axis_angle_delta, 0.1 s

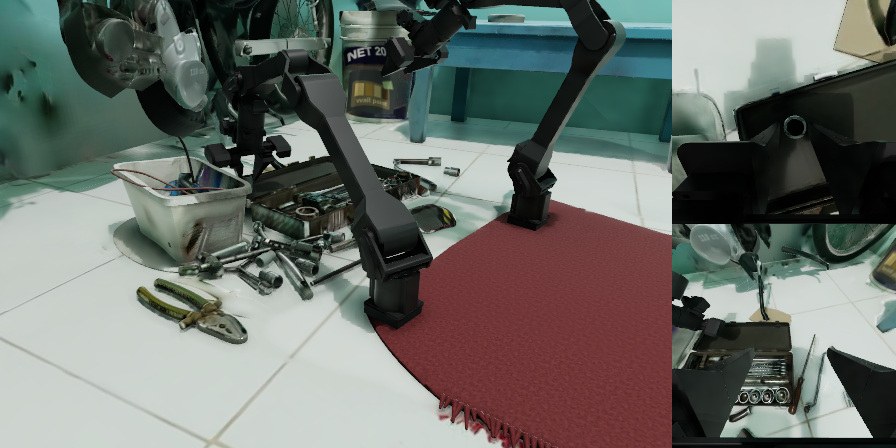R 354 -217 289, 75 3 -66, 3 -100 -1, 86. L 536 94 60, 32 -8 -94, -24 -97 0, 33. Camera -348 712 409, 64 -66 -40, -72 -70 0

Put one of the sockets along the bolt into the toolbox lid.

right position: 0.0 0.0 0.0
left position: -0.1 0.0 1.5; rotation: -0.25 -0.97 0.00 0.1; gripper: 3.4
